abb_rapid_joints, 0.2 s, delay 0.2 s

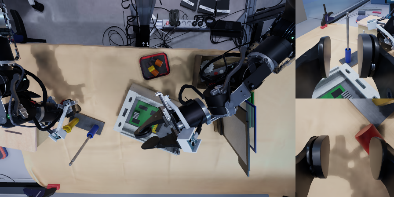R joints 22 40 -16 80 46 14 -70, 364 -284 64, 38 15 -91, 35 -94 0, 45. L joints -30 -37 48 104 -47 -15 2, 353 -15 256, 47 -87 13, -88 -48 1, 29. Camera 148 1 553, 32 -1 -95, -1 100 -2
T_ROB_R: MoveAbsJ [21.5,40.2,-15.5,80.5,45.5,14.4,-69.5], vmax, fine, tool0;
T_ROB_R: g_MoveTo 44.6;
T_ROB_L: MoveAbsJ [-30.3,-36.6,48.2,104.4,-47.1,-15.0,2.3], vmax, fine, tool0;
T_ROB_L: g_MoveTo 29.1;

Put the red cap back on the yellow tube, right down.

T_ROB_R: MoveAbsJ [27.2,42.6,-24.2,76.3,39.1,33.1,-68.9], vmax, fine, tool0;
T_ROB_R: g_MoveTo 45.9;
T_ROB_L: g_MoveTo 30.4;
